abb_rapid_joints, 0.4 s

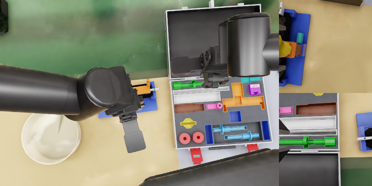R joints -67 -48 95 -122 -46 78 20, 307 -188 118, -6 1 -100, 99 -16 -6, 20. L joints -97 23 -138 -121 -11 12 -46, 274 69 129, -2 -2 -100, -5 100 -2, 58. Camera 190 50 904, 15 -3 -99, -22 -98 0
T_ROB_R: MoveAbsJ [-66.9,-48.1,95.4,-122.2,-46.4,78.5,19.9], vmax, fine, tool0;
T_ROB_R: g_MoveTo 20.4;
T_ROB_L: MoveAbsJ [-97.3,23.3,-137.7,-120.7,-11.2,11.7,-46.5], vmax, fine, tool0;
T_ROB_L: g_MoveTo 57.7;

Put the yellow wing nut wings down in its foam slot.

T_ROB_R: g_MoveTo 20.5;
T_ROB_L: MoveAbsJ [-102.6,13.7,-139.7,-111.1,-39.9,-25.6,-34.3], vmax, fine, tool0;
